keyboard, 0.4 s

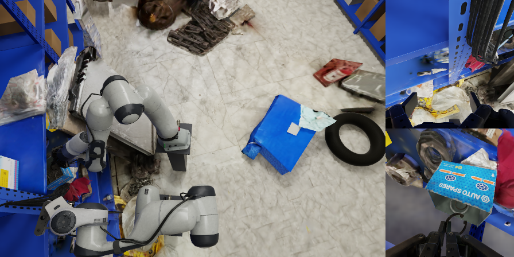R -771 1210 311, -76 62 -21, 52 38 -76, 7. L -558 1063 16, -44 89 5, 8 -2 100, 87. Camera 1443, 0 92 39, 100 0 0

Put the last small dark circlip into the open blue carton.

R> a38 f30 s16 i3 q2 j1 x7
